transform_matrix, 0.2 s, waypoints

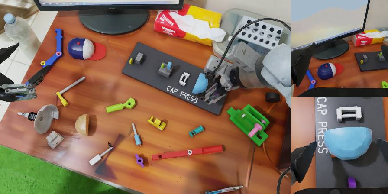R 575 -61 51, 4 49 -87, 99 -12 -3, 83. L 424 333 283, 93 -26 -25, -26 -97 2, 92. Camera 240 4 842, 29 10 -95, 32 -95 0
right matrix: 0.119 0.992 0.036 0.575 0.866 -0.121 0.486 -0.061 0.486 -0.026 -0.873 0.051; gripper: 0.083
left matrix: 0.249 -0.260 0.933 0.424 -0.046 -0.965 -0.257 0.333 0.968 0.021 -0.252 0.283; gripper: 0.092

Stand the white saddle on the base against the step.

right matrix: 0.116 0.992 0.041 0.576 0.864 -0.121 0.490 -0.075 0.491 -0.021 -0.871 0.084; gripper: 0.084
